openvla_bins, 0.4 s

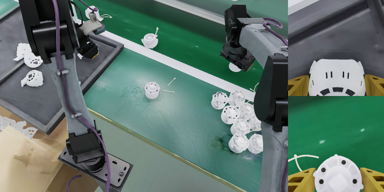R 336 -125 846, 39 20 90, 68 60 -42, 48. L -209 -182 912, 30 32 90, 60 67 -44, 61. Camera 698, 0 -54 -84

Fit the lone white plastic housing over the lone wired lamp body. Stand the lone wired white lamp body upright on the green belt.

129 127 127 128 128 128 116 128 128 128 128 128 128 152
